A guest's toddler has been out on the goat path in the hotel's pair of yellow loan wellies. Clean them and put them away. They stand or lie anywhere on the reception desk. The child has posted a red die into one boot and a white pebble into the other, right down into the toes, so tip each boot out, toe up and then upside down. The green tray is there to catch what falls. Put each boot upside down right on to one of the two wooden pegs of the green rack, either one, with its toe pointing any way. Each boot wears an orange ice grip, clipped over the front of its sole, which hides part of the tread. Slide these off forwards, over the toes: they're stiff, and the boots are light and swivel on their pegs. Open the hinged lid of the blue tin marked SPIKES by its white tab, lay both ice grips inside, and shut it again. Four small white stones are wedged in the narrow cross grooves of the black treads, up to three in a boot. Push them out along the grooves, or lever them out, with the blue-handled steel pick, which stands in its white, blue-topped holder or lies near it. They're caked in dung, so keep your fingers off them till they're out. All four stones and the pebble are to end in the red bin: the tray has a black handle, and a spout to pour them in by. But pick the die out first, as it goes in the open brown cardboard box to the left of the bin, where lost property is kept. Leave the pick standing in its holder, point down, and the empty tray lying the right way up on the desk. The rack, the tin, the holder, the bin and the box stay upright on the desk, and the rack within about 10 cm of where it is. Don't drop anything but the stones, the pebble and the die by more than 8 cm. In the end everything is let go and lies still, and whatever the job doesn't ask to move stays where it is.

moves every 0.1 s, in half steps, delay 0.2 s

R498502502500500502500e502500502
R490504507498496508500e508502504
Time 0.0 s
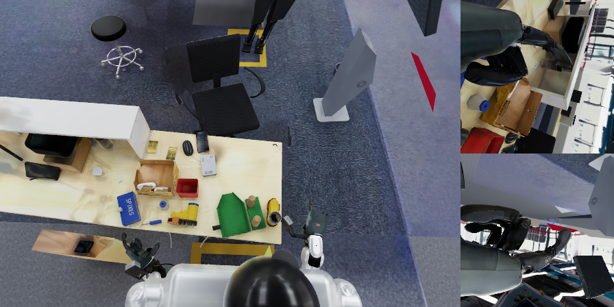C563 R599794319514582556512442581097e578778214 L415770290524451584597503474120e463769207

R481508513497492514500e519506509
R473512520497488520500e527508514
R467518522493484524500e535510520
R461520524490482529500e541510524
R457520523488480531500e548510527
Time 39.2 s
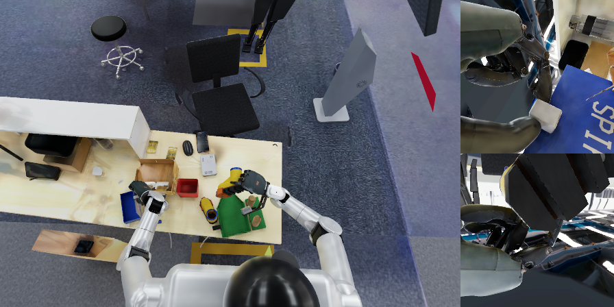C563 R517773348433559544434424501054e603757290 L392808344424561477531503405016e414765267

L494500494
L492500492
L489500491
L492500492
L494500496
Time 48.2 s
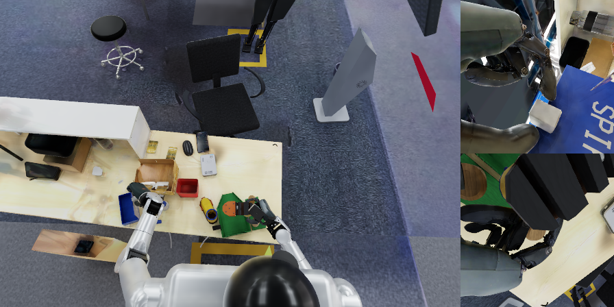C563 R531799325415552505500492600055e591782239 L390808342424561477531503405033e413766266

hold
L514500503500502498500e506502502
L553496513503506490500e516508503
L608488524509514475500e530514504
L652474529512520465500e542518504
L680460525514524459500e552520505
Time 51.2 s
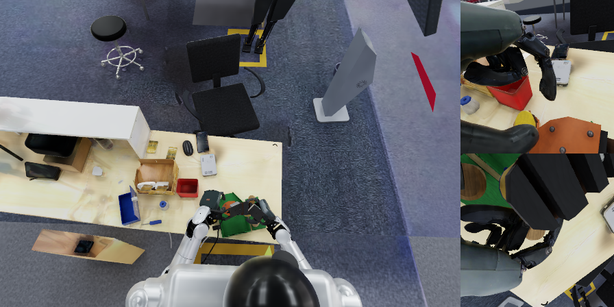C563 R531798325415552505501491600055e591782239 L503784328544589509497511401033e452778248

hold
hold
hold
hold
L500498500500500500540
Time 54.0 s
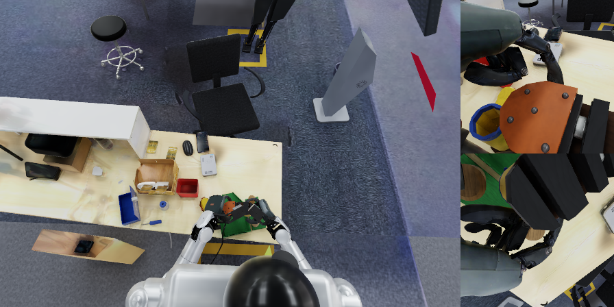C563 R530798325415552505501491600055e591783239 L508793326552585507499509400067e452778244

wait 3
L494500498
L488500499
L486502501
L484502501
L474504502
L468504502
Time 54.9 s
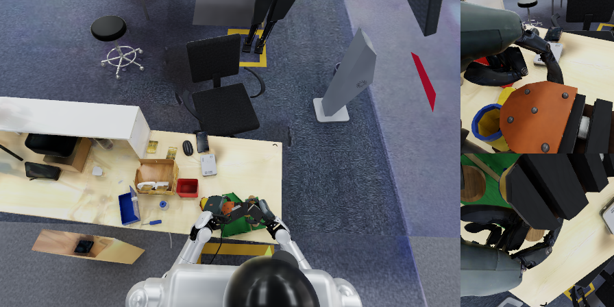C563 R530798325415552504500491600055e591783239 L507794326552585507499509400067e450778243

L470504502e497500490
L472504502e499500490
L482502501
L480502503
L480500501
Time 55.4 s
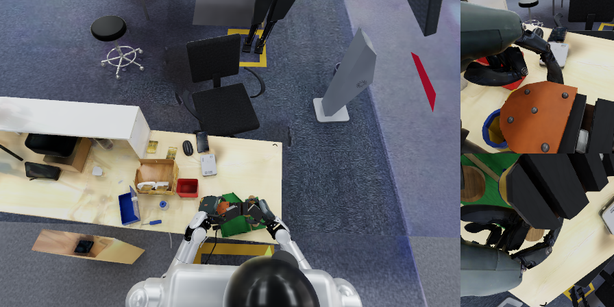C563 R530798325414552505500491600055e591783239 L501794326552585507499509400067e448779241

L480500503
L482498503
L484498503
L486498503
L486498503
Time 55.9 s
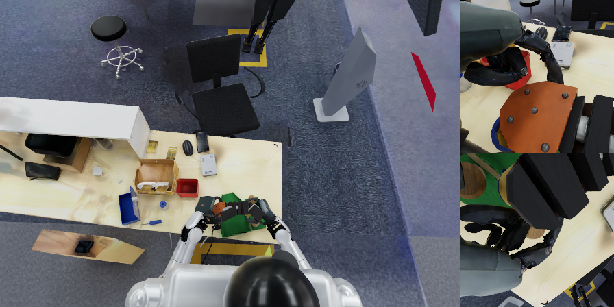C563 R531798325415552506501491600055e591782239 L497795326552585507499509400067e446779241

L488498505
L490498505
L492496502e508500498
L492484502e510500497
L494472502
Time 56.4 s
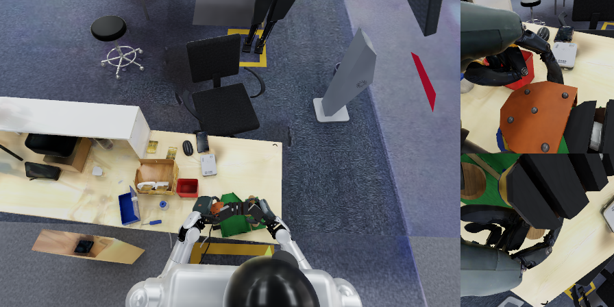C563 R531798325415552505501491600055e591782239 L494796326552585507499509400067e445779240

L494476504
L496486506
L498492504
L498494504
L500494504
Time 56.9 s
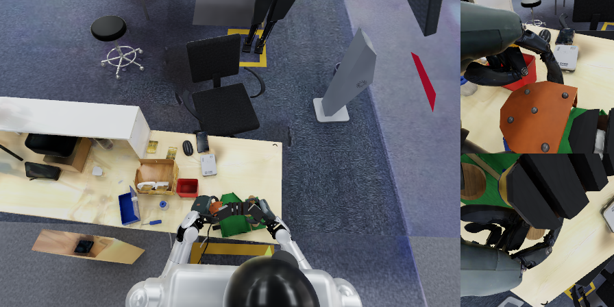C563 R531798325415552505501491600055e591782239 L493793326552585507499508400067e445779240

L500494504
L500494504
L498496504
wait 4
L490506505500500502490
L483512509502498504490
L477516513502498506490
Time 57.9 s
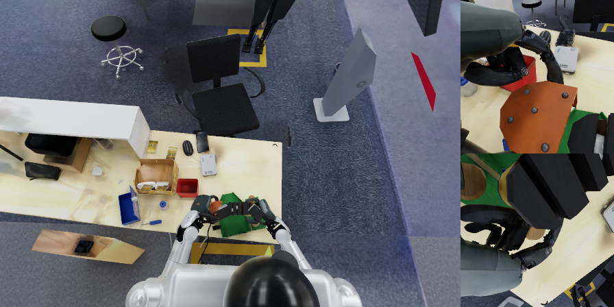C563 R531798325415552505501491600055e591782239 L492792326552585507499509400067e445779240

L483512509
L481510509500498506490
L477512511
L473514514500500506490
L479512509
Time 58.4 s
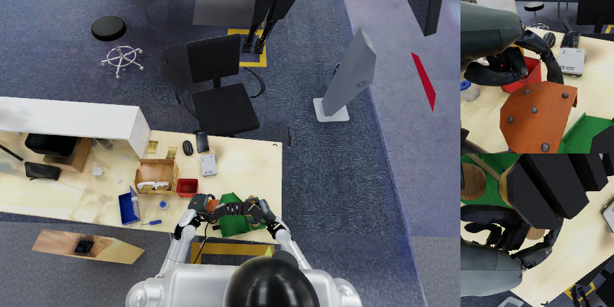C563 R531798325415552505501491600055e591782239 L488795329549587509500510400067e443779242

L481510509502498504490
L477512511502498504490
L475514512500498506490
L479510511
L479510511500500504490
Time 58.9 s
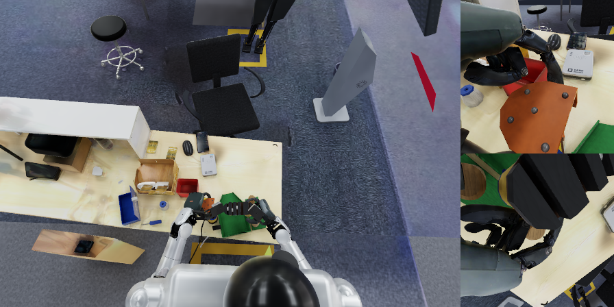C563 R531798325415552505501491600055e591782239 L483797331546588510501511401067e439779243

L475510512500498506490
L473510512500498506490
L479510509
L477510509502498504490
L475510512502498506490
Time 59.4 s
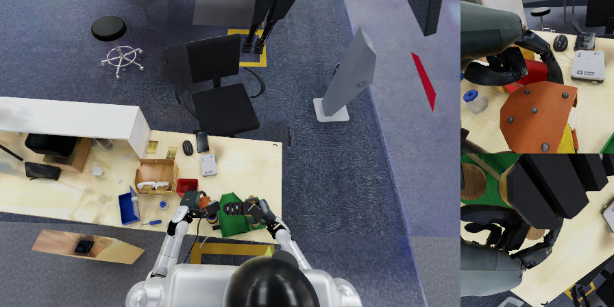C563 R531798325415552505501491600055e591782239 L477800334543590511501511401067e437778245

L471510512500498506490
L477508509
L477508509500498504490
L473508512
L471506512500498506490
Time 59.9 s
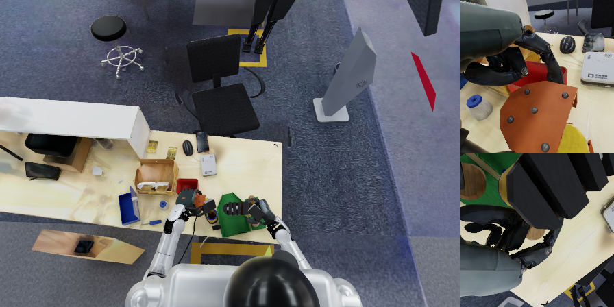C563 R531798325415552505501491600055e591782239 L472802337540591512502512401067e434778246

L475506510
L477506509502500504490
L473508510502498504490
L469508510500498506490
L475506510
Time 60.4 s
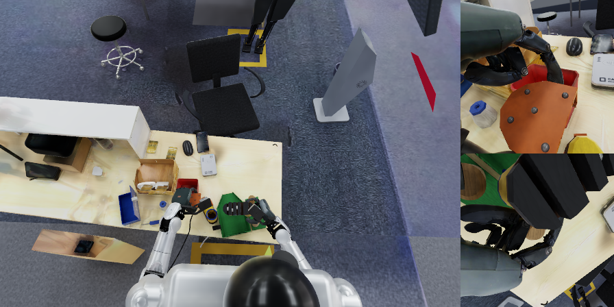C563 R531798325415552505501491600055e591782239 L466803339537592513503513401067e431777248

L475504510500498504490
L473506510500498504490
L469506512502498506490
L473504510
L472504508500498504490
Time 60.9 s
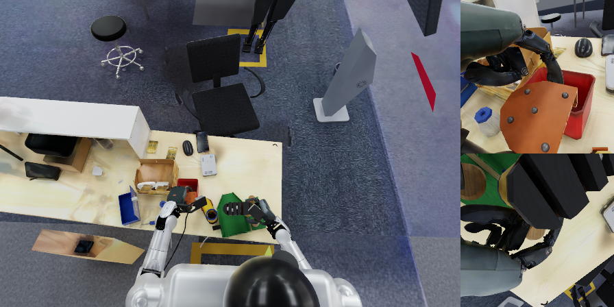C563 R531798325415552505501491600055e591782239 L459804342534593514504514401067e428776249

L471504510
L471504510500498504490
L473502510502498506490
L472502508
L470502508500498504490
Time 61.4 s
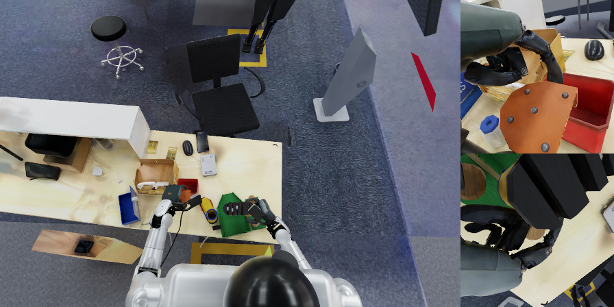C563 R531798325415552505501491600055e591782239 L453805344531594515505515401067e425775251

L469502510
L473502510500498504490
L472502508
L470502508502498504490
L469500510502498506490
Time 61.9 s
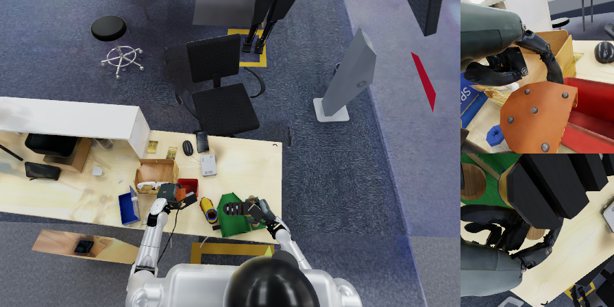C563 R531798325415552505501491600055e591782239 L446805346528595516505515401067e422774252

L472500508
L470500508500498504490
L468500508500496504490
L468500508502498504490
L472500508502498504490
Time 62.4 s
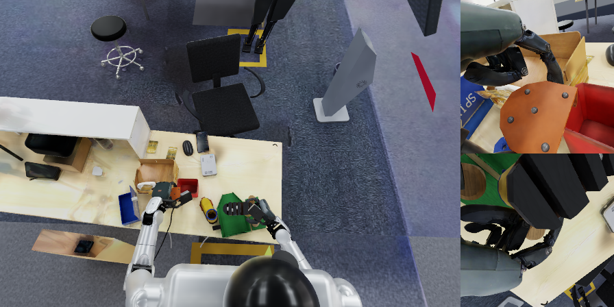C563 R531798325415552505501491600055e591782239 L439805348525595518507517402067e419773253

L470500506
L468498506500498504490
L468498508500498506490
L470498508
L470496506502498504490
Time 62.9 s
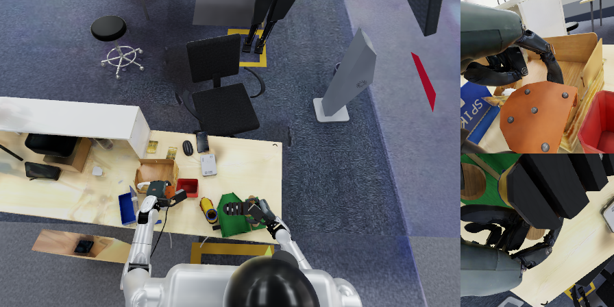C563 R531798325415552505501491600055e591782239 L432805350522596519508518402067e416771254

L468496506
L468498506500498504490
L470498506500496504490
L470496506
L470496506502498504490
